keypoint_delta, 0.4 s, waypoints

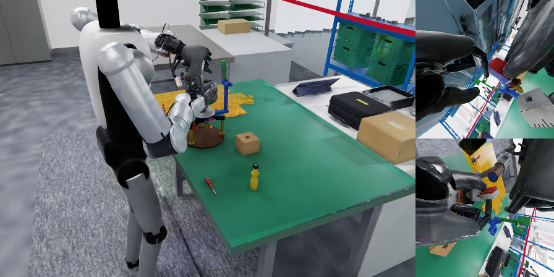R -27 505 1322, -32 12 94, 95 0 32, 16, tips 64 135 60, 40 128 141, 26 99 68, 2 107 72, -20 113 68. L 4 474 1363, 73 61 30, -43 7 90, 27, tips 50 -125 89, 6 -129 146, -8 -97 68, -29 -99 69, -49 -97 67. Camera 768, 0 51 86, 100 0 0

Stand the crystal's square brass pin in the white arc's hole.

R499506501517499506486500495t500500500m500500500r500500500 L500500500498500504502499495t500500500i500501500l500500500
